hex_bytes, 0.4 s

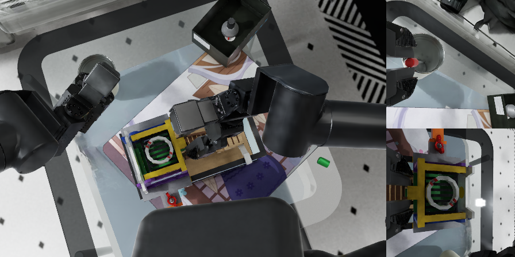R -12 989 189, -47 87 -16, -33 0 94, 22. L -213 1014 315, 7 81 58, 77 32 -54, 15. Camera 1174, 0 98 21, 100 0 0

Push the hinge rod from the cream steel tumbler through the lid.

800800800800800800FFF7FF7F97F8800800800A64
